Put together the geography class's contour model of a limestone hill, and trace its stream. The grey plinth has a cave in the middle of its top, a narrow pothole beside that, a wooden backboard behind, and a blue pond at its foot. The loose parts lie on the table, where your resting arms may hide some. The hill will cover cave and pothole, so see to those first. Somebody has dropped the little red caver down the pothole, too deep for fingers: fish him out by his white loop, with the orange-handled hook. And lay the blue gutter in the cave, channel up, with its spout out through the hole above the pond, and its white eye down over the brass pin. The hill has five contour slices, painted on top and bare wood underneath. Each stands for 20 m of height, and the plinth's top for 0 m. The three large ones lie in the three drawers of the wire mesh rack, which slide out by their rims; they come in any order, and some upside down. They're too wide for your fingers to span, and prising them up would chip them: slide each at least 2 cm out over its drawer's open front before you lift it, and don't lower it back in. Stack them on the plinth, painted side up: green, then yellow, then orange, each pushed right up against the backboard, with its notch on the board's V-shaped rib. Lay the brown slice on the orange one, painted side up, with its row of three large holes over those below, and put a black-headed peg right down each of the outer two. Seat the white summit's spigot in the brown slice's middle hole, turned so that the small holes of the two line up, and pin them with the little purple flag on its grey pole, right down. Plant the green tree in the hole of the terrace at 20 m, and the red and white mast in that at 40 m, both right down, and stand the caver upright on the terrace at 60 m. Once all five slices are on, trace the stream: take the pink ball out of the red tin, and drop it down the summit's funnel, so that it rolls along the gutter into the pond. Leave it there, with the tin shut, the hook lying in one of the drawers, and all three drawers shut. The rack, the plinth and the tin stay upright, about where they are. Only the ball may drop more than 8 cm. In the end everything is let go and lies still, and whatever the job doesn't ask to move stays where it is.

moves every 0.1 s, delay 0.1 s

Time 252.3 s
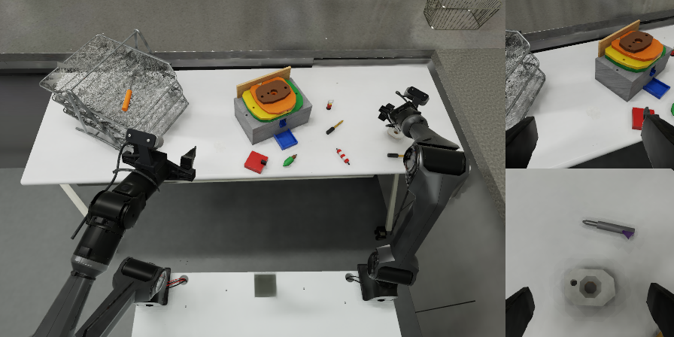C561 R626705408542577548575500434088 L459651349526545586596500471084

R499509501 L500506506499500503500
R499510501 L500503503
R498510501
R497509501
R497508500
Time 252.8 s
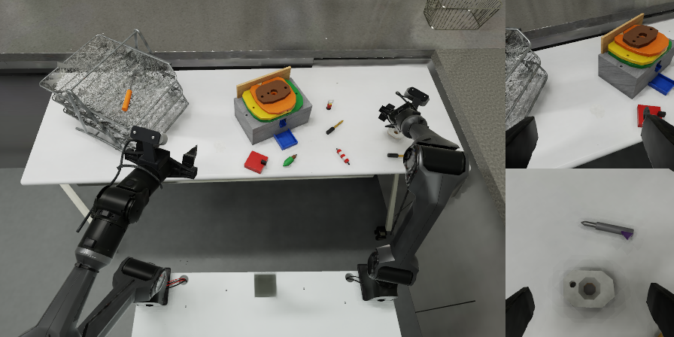C561 R627706408543576548575500433088 L459653351525547585596502471084

R498508500
R497508501
R498506501
R498504500
R499502500
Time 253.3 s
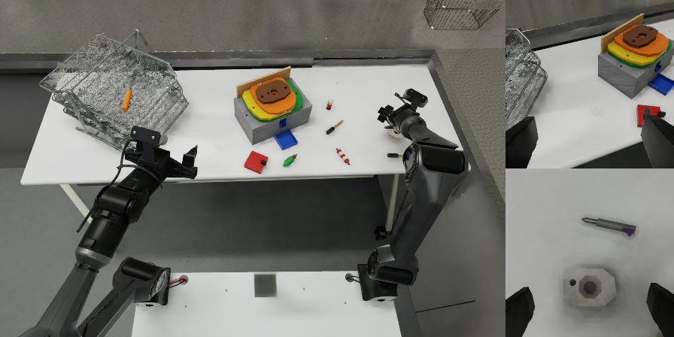C561 R626707408542577548575500434088 L459653351525547585596502471084

hold
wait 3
R501510503500497500492
R504518506500496499492
R505522506500496500500
R506515503
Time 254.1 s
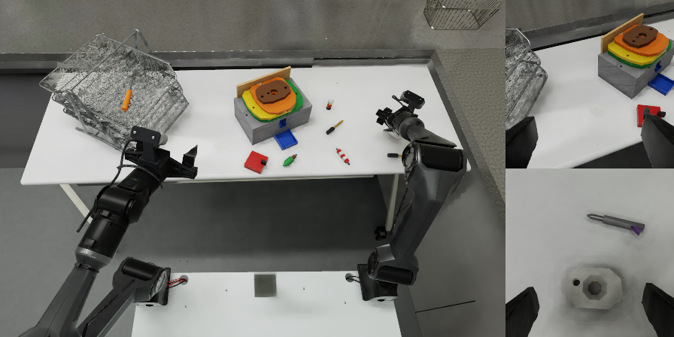C561 R626711410541577550577500437080 L459653351525547585596502471084

R507511502
R507509503501500500500
R506509503
R506507502
R506505502
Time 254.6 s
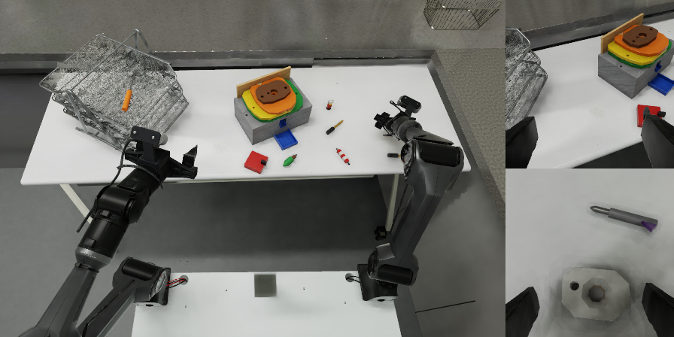C561 R627718411539577551579500439080 L459653351525547585596502471084

R507505502
R507505502
R507503502
R507499502
R507496502
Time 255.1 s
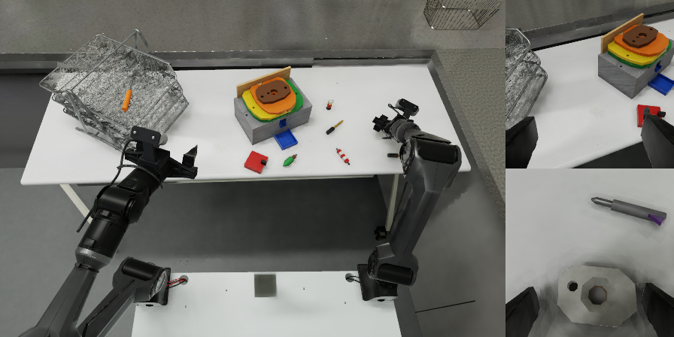C561 R627722411539577550579500439080 L459653351525547585596502471084

R507495502
R506494501
R506494501
R506494501
R505495500
R504497499
R502498499500501499464
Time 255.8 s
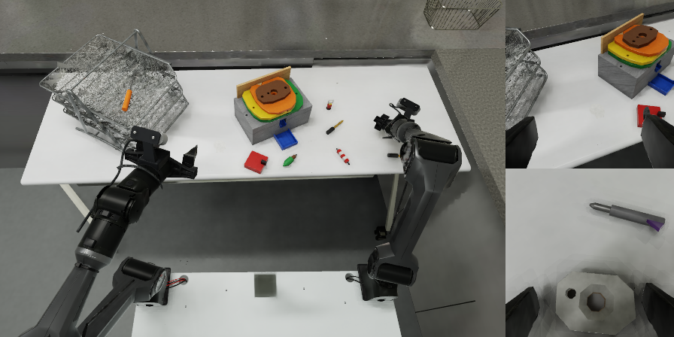C561 R628721412539577551579501439080 L459653351525547585596502471084

R502498499500500499464
R501498500500500499479
R500498500500500500490
R500498500500500500491
R500499500500500500491
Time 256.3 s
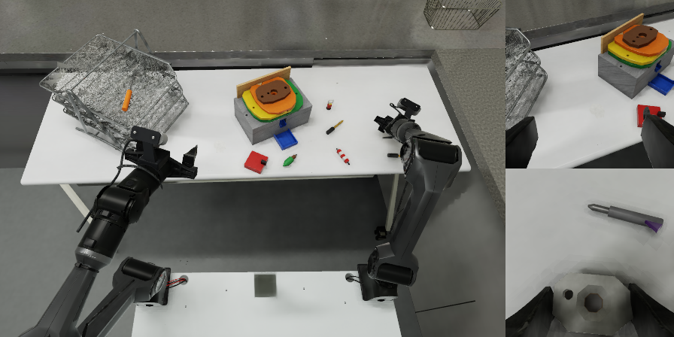C561 R629721412539577551579501438055 L459653351525547585596502471084

hold
hold
hold
hold
R499484500
R499470500
